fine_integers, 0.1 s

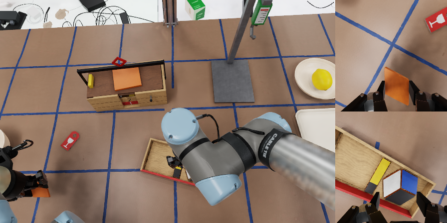R 321 -63 80, -4 -15 -99, 25 -96 13, 71. L 246 437 85, 0 -1 -100, 48 -88 0, 46. Camera 177 -12 798, 42 4 -91, -2 -100 -5
32104,-6344,8005,29754,3666,-797,7067,24611,43656,8547,30384,7795,-45,4579

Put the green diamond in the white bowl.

32108,-6353,7996,29757,3664,-786,7008,24939,44236,10468,30387,7795,-41,607
